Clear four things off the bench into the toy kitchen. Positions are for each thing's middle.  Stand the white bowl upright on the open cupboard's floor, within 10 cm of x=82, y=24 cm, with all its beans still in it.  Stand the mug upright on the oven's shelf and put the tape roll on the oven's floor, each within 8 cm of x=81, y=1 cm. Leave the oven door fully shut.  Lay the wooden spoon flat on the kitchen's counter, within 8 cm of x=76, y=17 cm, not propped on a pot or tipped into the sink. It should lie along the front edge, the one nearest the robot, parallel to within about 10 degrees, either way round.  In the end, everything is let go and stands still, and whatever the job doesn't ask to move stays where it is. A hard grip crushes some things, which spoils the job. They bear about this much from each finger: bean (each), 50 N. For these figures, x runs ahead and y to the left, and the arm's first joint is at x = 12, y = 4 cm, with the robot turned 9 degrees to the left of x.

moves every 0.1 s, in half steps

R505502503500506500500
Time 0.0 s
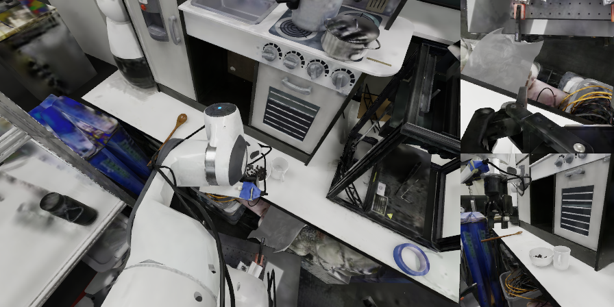C559 R505671310511597480404516523087e478574209

R509504508501510498500
R521510519504524498500
R533514530506538499500
R543518540507548497500
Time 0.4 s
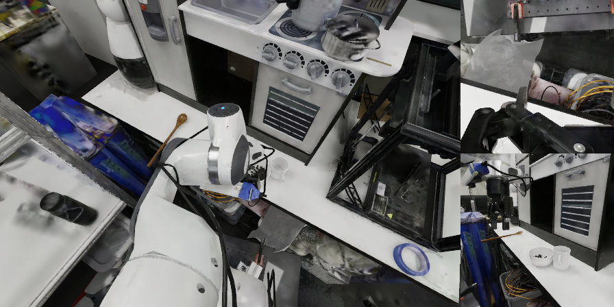C559 R507673312511598481407516533087e478573212

R549520546506554499500
R548522550506558499500
R548522553506558499500
R546522553507558500500
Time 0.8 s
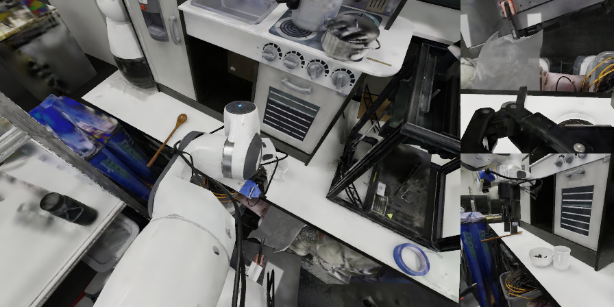C559 R515676318508598482419517556087e478569221

R546522553507560500500
R544522552507560500500
R544522552507560500500
R544522552507558500500
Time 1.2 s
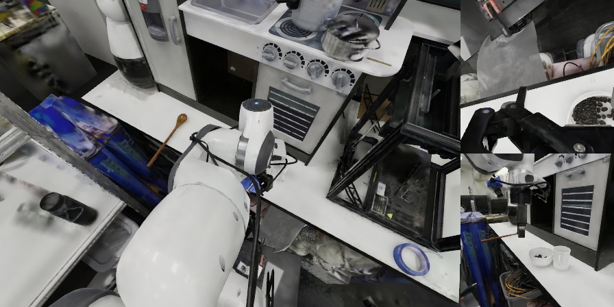C559 R521680324504599484438515577087e480567231

R546522553507558500500
R546522553507560500500
R546522553507560500500
R546522553507560500500
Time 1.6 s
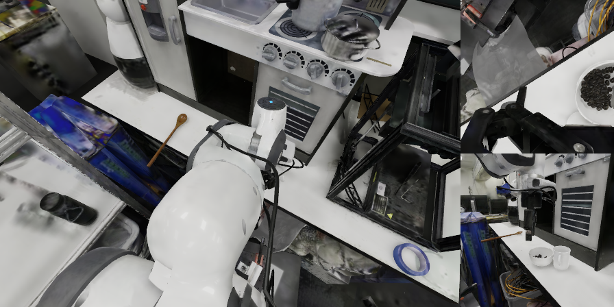C559 R528683330502599487463513592087e484565239

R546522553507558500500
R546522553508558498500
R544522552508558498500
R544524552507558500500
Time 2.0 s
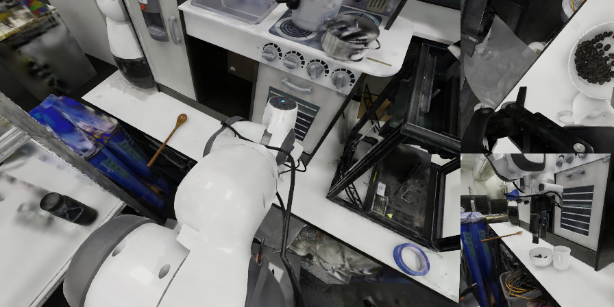C559 R535686336501600491489509599087e488565247

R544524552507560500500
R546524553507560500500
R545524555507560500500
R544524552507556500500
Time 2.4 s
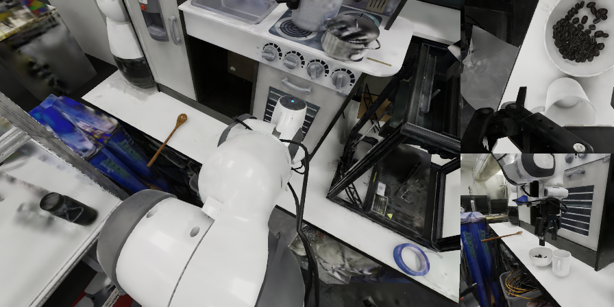C559 R541689342500600494518506598087e492565254

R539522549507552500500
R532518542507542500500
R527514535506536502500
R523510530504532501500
